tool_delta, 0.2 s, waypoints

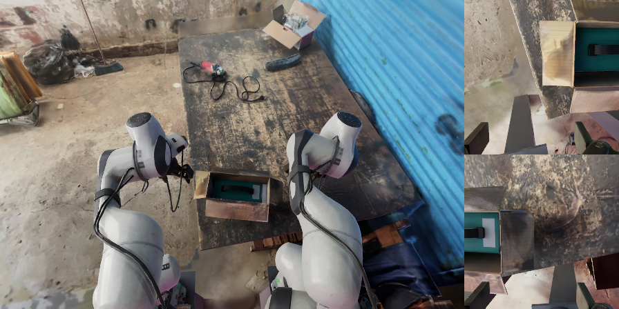R 270 834 447, -12 99 2, 99 13 -8, 87. L -203 834 432, 13 99 -1, 99 -13 -9, 87. Camera 1202, 1 83 55, 100 -1 0

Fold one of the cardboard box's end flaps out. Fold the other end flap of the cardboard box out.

done
